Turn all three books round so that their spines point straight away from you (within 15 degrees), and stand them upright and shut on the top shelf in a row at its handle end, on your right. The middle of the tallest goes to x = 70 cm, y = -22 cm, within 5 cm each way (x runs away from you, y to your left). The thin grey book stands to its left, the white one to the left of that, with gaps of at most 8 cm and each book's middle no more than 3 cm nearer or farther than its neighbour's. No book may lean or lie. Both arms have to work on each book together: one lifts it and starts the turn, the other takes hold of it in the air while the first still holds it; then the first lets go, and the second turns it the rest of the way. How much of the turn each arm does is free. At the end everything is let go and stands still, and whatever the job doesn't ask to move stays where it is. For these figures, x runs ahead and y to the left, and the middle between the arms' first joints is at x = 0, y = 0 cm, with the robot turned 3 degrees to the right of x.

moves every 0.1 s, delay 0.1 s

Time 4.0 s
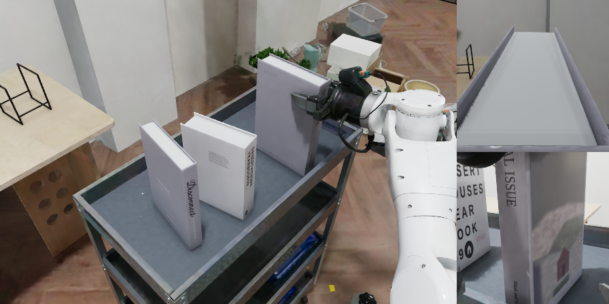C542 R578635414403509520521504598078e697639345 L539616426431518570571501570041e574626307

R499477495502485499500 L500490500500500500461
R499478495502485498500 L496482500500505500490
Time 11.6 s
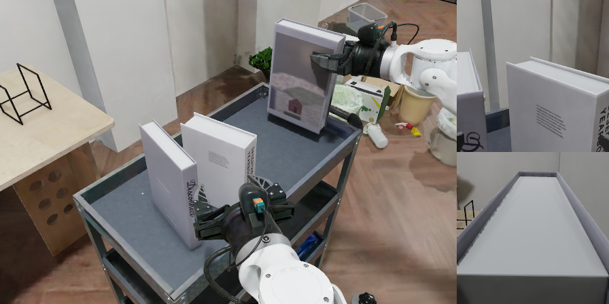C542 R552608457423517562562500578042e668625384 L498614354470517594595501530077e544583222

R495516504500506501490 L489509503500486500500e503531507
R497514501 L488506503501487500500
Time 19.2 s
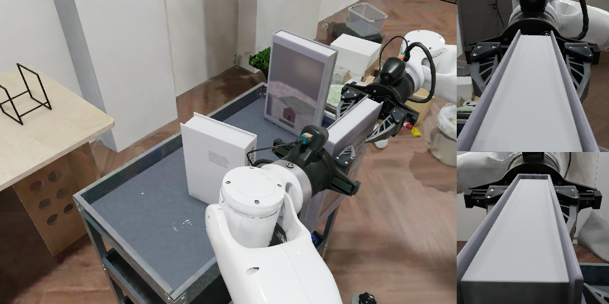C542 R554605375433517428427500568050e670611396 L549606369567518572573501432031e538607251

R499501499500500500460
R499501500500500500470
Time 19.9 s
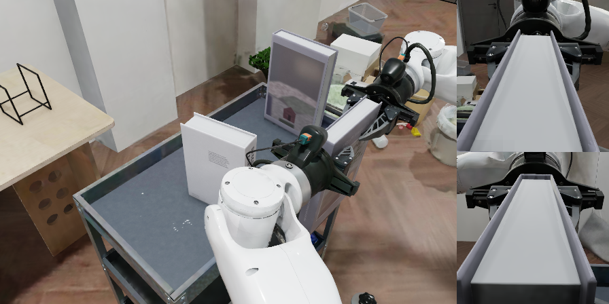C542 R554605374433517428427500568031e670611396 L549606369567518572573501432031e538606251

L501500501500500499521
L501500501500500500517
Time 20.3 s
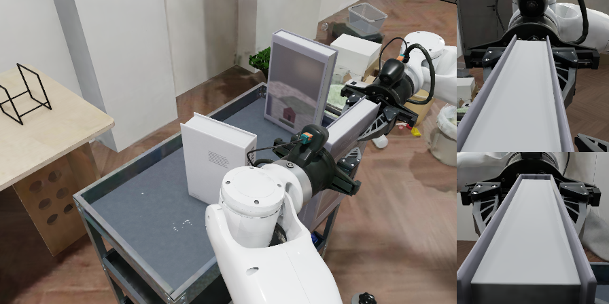C542 R553606375432517428427500569031e670611396 L549605369567517572573500431050e538607251

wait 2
R506499506 L495500496
R511499512 L491500491
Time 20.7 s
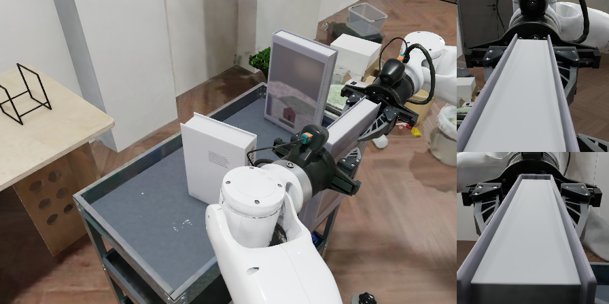C542 R554605375433517428427500568031e670611396 L549605369567517572573501432050e538606251

R518500523 L485500485500500500528
R524501529 L482500482500500500528
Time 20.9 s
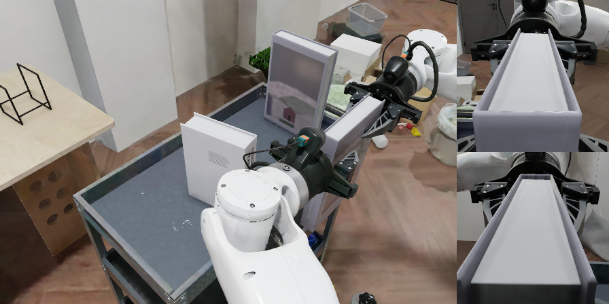C542 R557605377433517428426500568031e672611396 L547605367568518572573501431056e538606249

R519500534500506499490 L481501485500496500515
R512499536500511499490 L483502489500493500500
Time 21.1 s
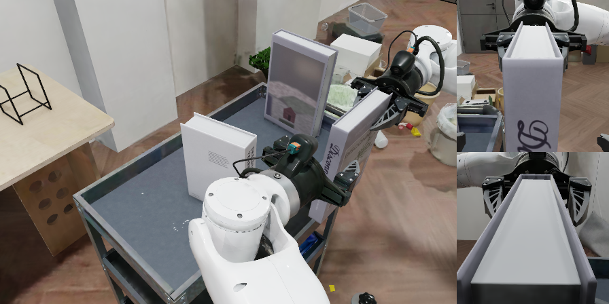C542 R561605383432517428427500569031e675609397 L543606363567518572573501432077e538604247

R505497536500517500490 L486504493500490500500
R500497536500520500490 L488504497500488500500
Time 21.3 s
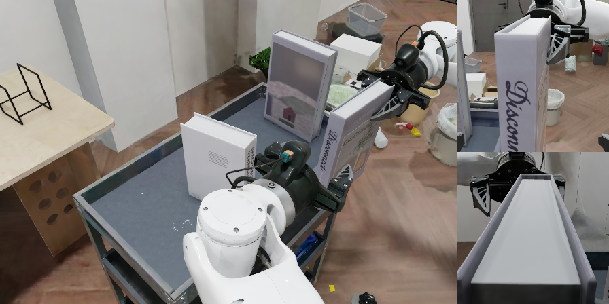C542 R563604390426517435434500576031e680609397 L540606362562518576578500437077e539603243

R495498535500522499490 L490506499500486500500
R491497535500524499490 L491506502500484500500
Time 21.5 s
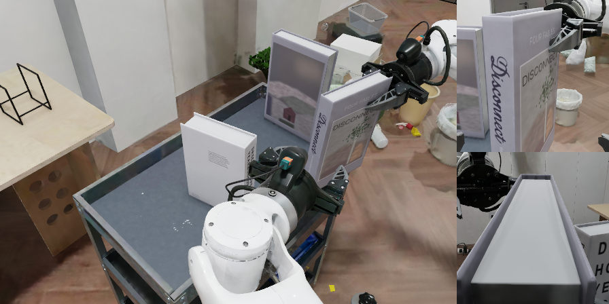C542 R562603398416517448447500585031e684609396 L537607362554518582584500445077e540602239

R488497533500523500490 L493507504500482500500
R485499533500523500490 L494507505500480500500
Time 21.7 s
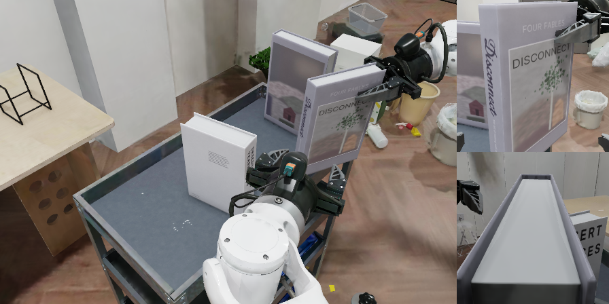C542 R559603406408517464464500593031e688610395 L534608363542517589590500457077e542601234

R481500532500524500490 L495509507500479499500
R478499530500523501490 L496509508500479499500
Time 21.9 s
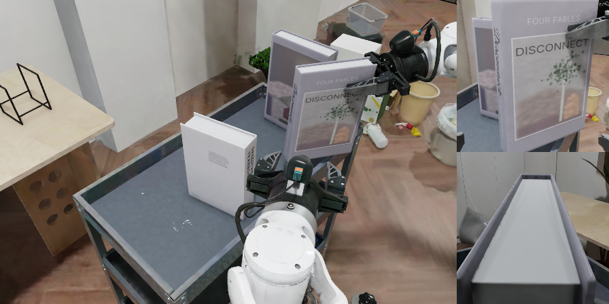C542 R556603414403518482481500598031e688611393 L532610364527517595596500472077e544599229

R476502527500523501490 L497509509500479500500
R475504527500523501490 L497508510500478500500
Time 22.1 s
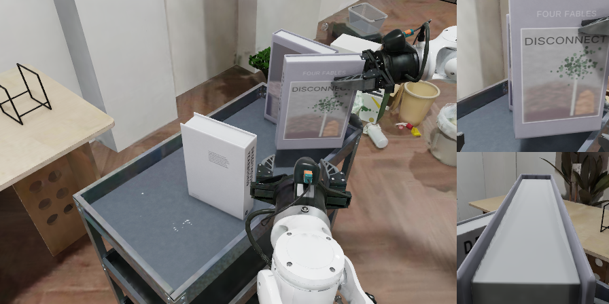C542 R552603422402518499499500600031e685614392 L529612366511517598599500489077e546600227

R475507523500522501490 L497508511500477499500
R475511521499523501490 L498509511500477499500
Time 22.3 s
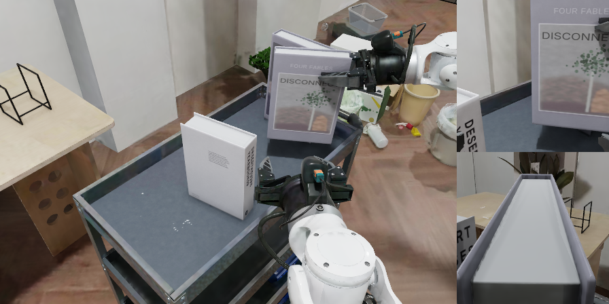C542 R547604429403518517518499598031e680618390 L527614368493517598600501507077e547603227

R476514519499523501490 L498509511501478499500e517543522
R477517517499523501490 L499507512501478499500e519547531
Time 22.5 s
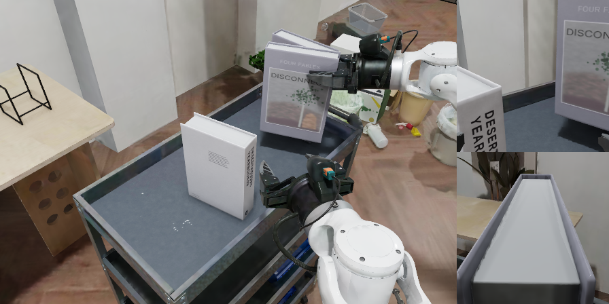C542 R543607434408518535535499594031e674623387 L525616370475518595597501525077e550611231

R479518514499521501490 L497507512501478499500
R480517510499519501490 L498507512501479499500
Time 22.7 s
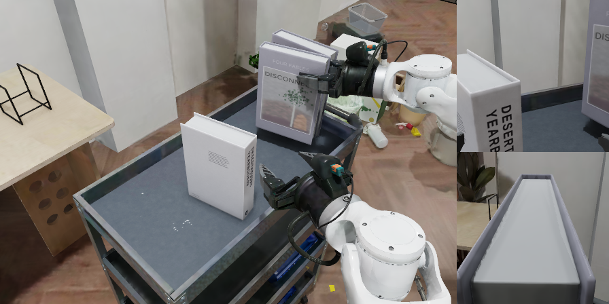C542 R540611439416518550551500586031e666626383 L524617372458517589591501542077e554620237

R483517508500515501490 L497508512501480499500
R485517505500512501490 L497508512501480499500
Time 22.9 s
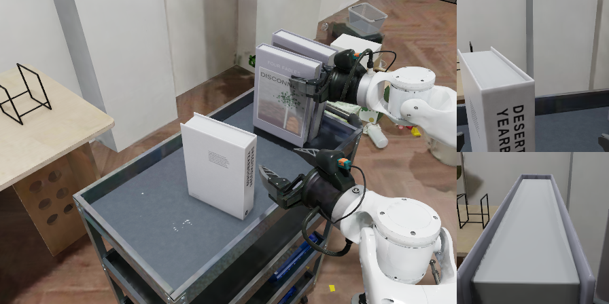C542 R537615442423518561562500578031e659628379 L522619374444517581583500556077e558628246

R492516502500506500490 L496508510500482499500
R495514498 L497508510500484499500
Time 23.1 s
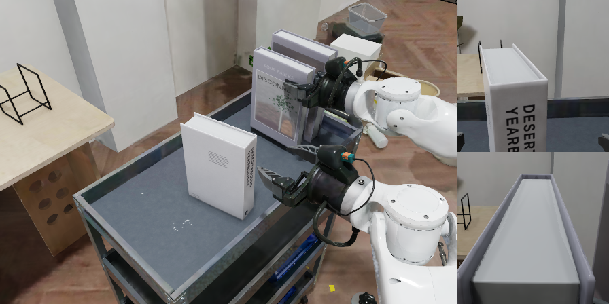C542 R535619444428517567568500573031e655629376 L521620375433517572573500568077e563633255

R499510500 L495507508500485500500
R499509499e499503495 L497507508500487500500
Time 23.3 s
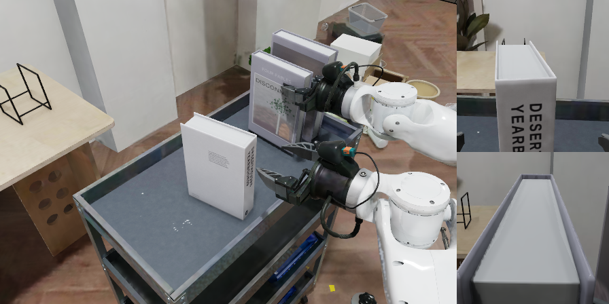C542 R534621443428517567568501573031e654630376 L520621377424517563564500577077e566636263

R499504499e498503495 L497505506500490500500
R499503499 L498504506500492499500e513505521
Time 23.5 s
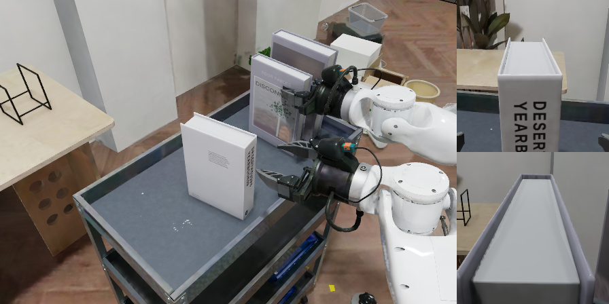C542 R534623443428517567568500573031e654630375 L519623378419516556557500582077e569638269

L499502503500496500500e509503512
hold
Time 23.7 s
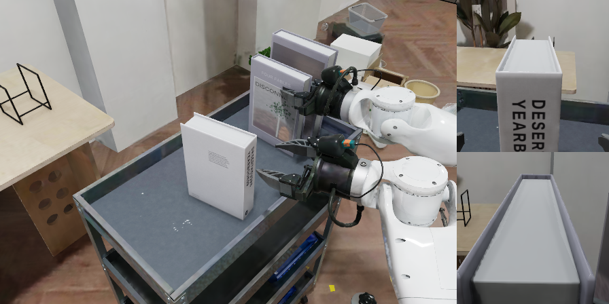C542 R534623443428517567568500573031e654631374 L519623379416517552553500585077e571638272

hold
hold
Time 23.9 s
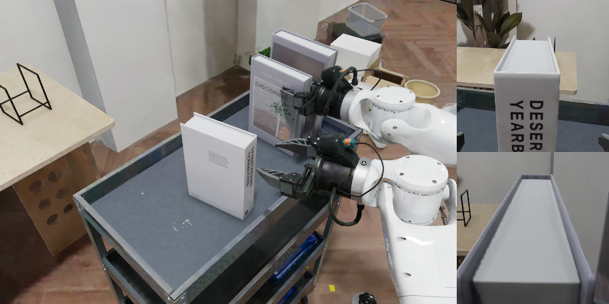C542 R534623443428517567568500573031e654631374 L519623379416516552553500585077e572639273

R500501500500500500519 L491503503
R500501500500500500519 L484504507
R500501500500500500515 L474504512
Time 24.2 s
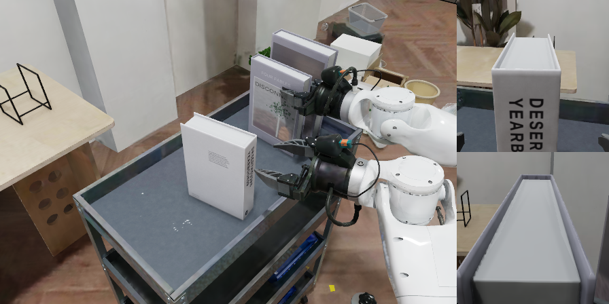C542 R534623443428517567568500573039e654631374 L517624380416517552553500585077e571638273

L468505516
R505500495 L466506517499499499500
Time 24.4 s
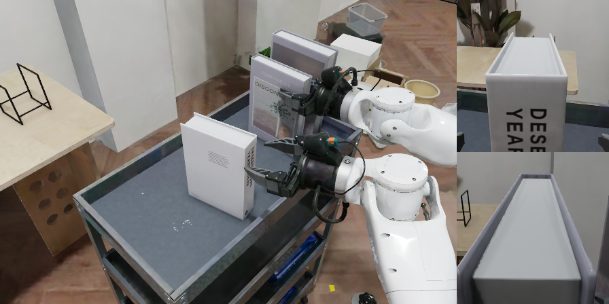C542 R534623443428517567568500573048e654631374 L512625383416517552553500585077e569637275

R510500491 L467506518
R520500483 L475503515
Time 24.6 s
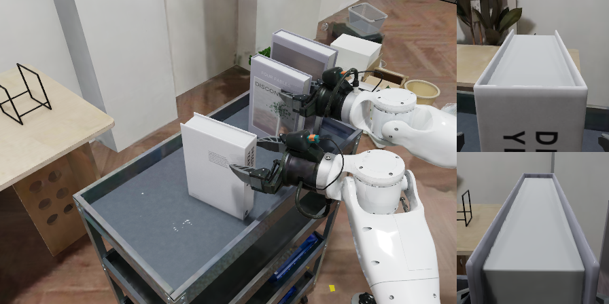C542 R535623442428517567568501573048e655632374 L505627386416518552553500585077e567635278

R528500478 L482503510
R534502471 L490502508501500500493
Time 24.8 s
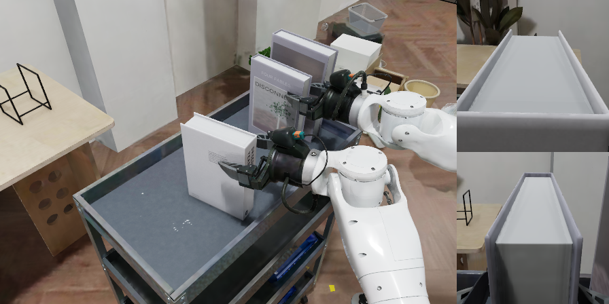C542 R539623438428517567568500573048e659633372 L500628389416518551552501585077e565634281

R538502467 L493500505501500500493
R536501467500498499500 L497499503500501500460
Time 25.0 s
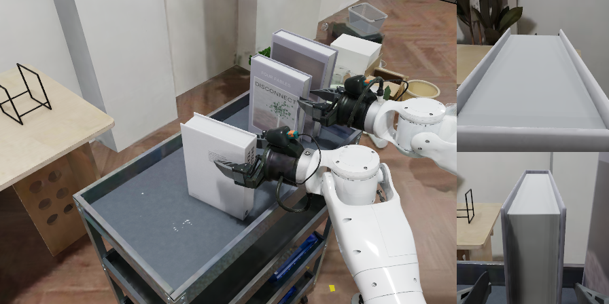C542 R546623432428517567568500573048e666636369 L498629390416518552552500585073e564633282

R533500469500495499500 L499498502500501500460
R529498473500492500530 L499499500500500500460
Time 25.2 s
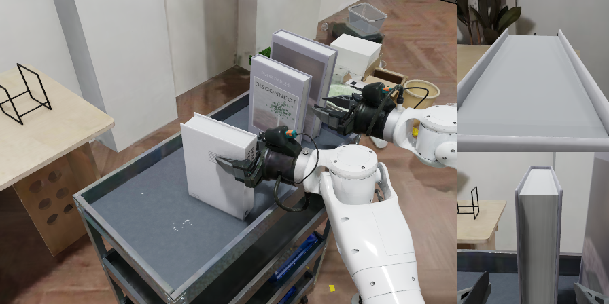C542 R553622425426517566567500575048e674637366 L498629391416518552553500585052e564633282

R526498474500491500530e540497493 L500499500500500500460
R523497478500489499518e539493497 L500494500500500500460
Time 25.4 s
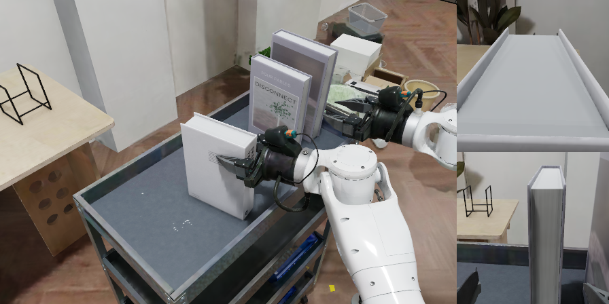C542 R558622419422517561562501579067e682637365 L498629391417518552553500585047e564633282

R520497478500487499500 L500490500500500500460
R519495482501486499500 L501482501501505500490
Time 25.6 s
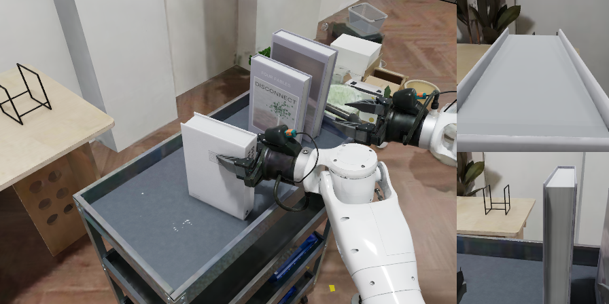C542 R562621414417517553554501584076e690636364 L498628391417519552553501585047e564633282

R516495482501484499500 L503476502501510501490
R514494485501483499500 L505471500501515501490e488496479
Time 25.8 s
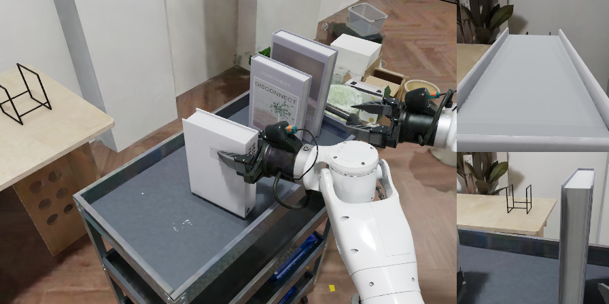C542 R565620409412517544544502590076e697632366 L498625391420519556558500582047e562632281

R512494486501482499500 L509471501501519501490e485494474
R510494488502481499500 L512472497502522501490
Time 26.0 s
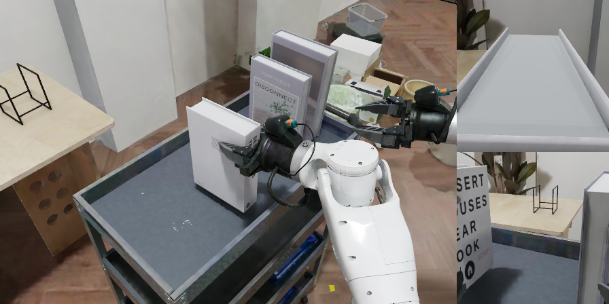C542 R567618406406517531532502595076e703627369 L500620392428519566568500574047e559631276

R509494490502481499500 L515474495501523501490
R508494493501481499500 L518477492501523501490
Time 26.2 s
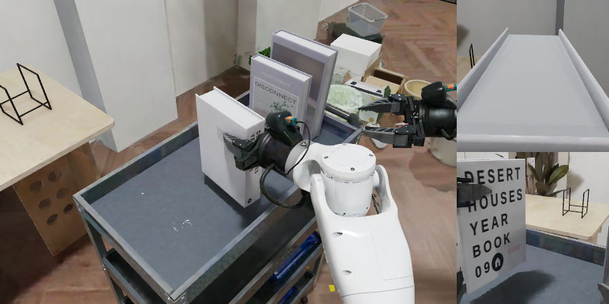C542 R569617402403516517517501598076e707622372 L503615392440519578579500561047e555629269

R506494493501481499500 L522480491501524501490
R504492495502481499500 L525486488500523501490
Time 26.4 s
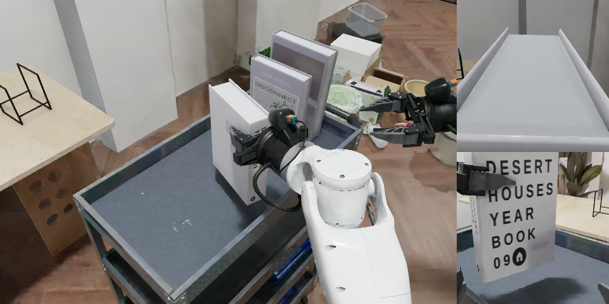C542 R570616399401517502502502600076e709618376 L508611391455518588589500545047e550625262

R502491496502481499500 L527488487500523501490
R501491497501481500500 L530492486501524500490
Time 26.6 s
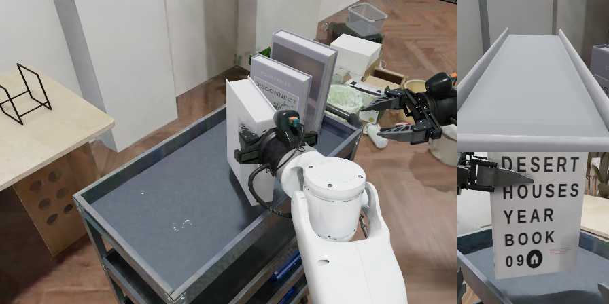C542 R571614397402517487487501599076e709615380 L514609388472519594596500529047e547621254

R500490497501481500500 L529494484501523500490
R499490498501482500500 L530498483500523501490
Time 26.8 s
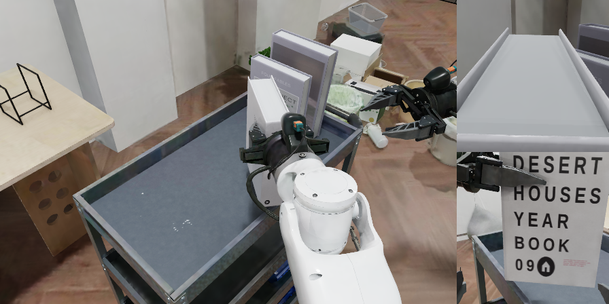C542 R571613395405518473473501596076e706613384 L521608385490518598599499511047e545616248

R498489499501482501500 L530500484500523501490
R497490498500483501500 L529502484500523500490e496490492
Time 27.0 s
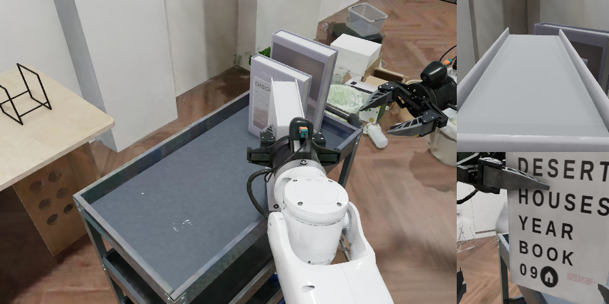C542 R572612394410518460459501591076e701612387 L528607382507518598600500493047e544612244

R496489499500484501500 L529503485500524500490e496493499
R495490498501485501500 L525502486501523500490
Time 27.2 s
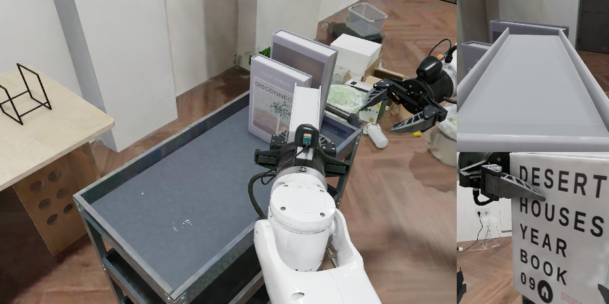C542 R572610393416518448448501585076e695612390 L535608378525518595597500474047e543610243

R495490499501487501500 L523504486500523500490
R496491499500489501500 L521505488500522500490
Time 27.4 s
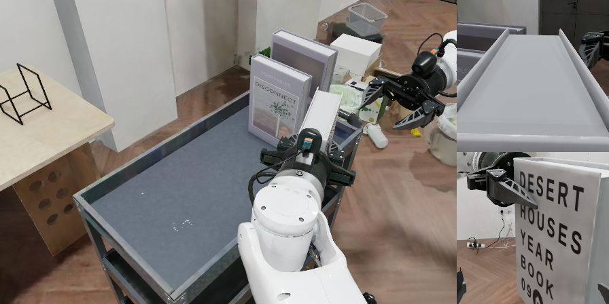C542 R571609393422518440439500579076e689611393 L541609375542518589591500458047e542609244

R496493499500490501500 L519504491501520500490
R496495499500492500500 L516503493501516500490
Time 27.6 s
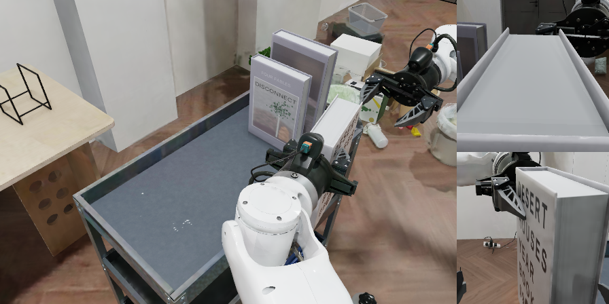C542 R571608392427517434433500574076e685610395 L545610372556518581583500444047e540608247

R496495499500494500500 L512503495500513500490
R498497500500497501500 L506501498500507500490
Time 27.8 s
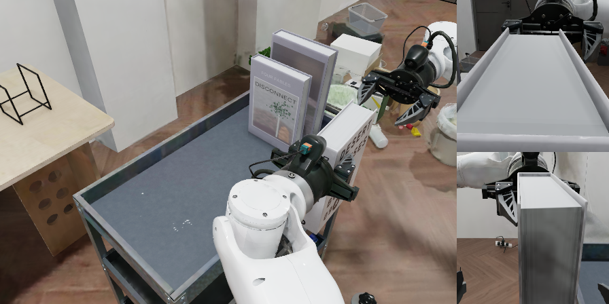C542 R571607392431518430429501570076e681610396 L549611370564518574576500435047e539608250

R498498500e499494504
R500500500e502494503
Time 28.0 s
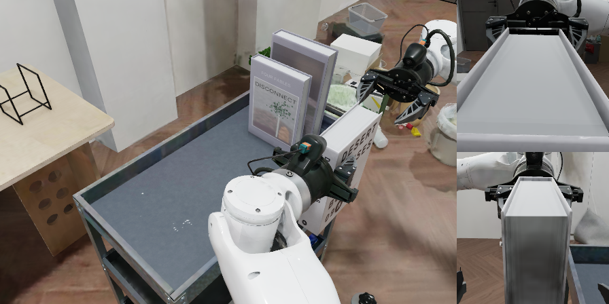C542 R570606392432517428427500569076e679609397 L549611370567518572573500432047e539608251

hold
hold
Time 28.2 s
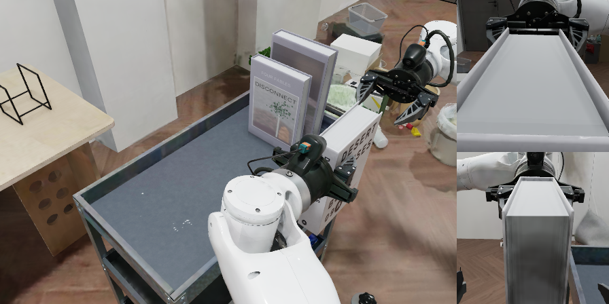C542 R570606392432517428427500569076e680608397 L549611370567518572573500432047e539608252

hold
hold
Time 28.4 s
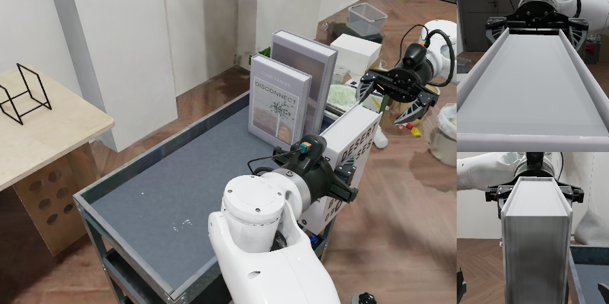C542 R570606392432517429427500569076e680608397 L549611370567518572573500432047e539608252

hold
hold
hold
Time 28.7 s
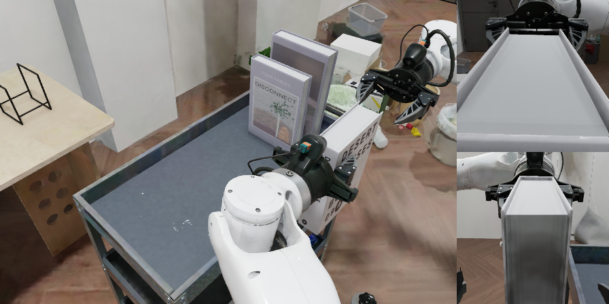C542 R570606392432517429427500569076e680608397 L550611370567518572573500432047e539608252

R493501494
R486502489
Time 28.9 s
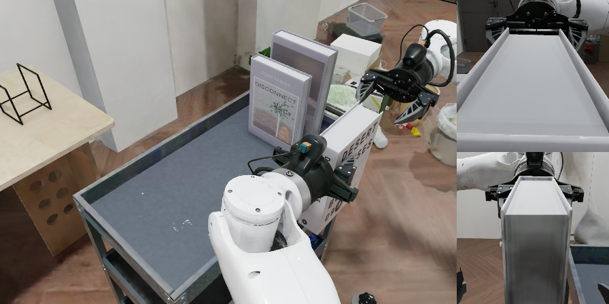C542 R570607392432517429428500569076e680608397 L550611370567518572573500432047e539608252

R478504478500498499500
R473506472
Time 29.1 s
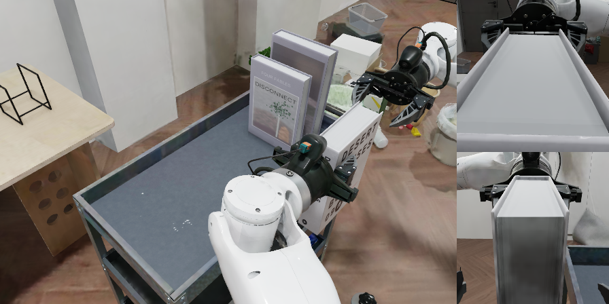C542 R566607390432517429428500569076e678609397 L550611370567518572573500432047e539608252

R473505468
R475505469e485505498
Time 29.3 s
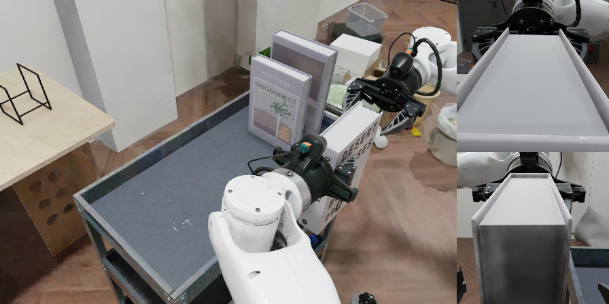C542 R561609384432518429428501569076e675610396 L550611370567518572573500432047e539608252

R480504475e488503499
R486502481
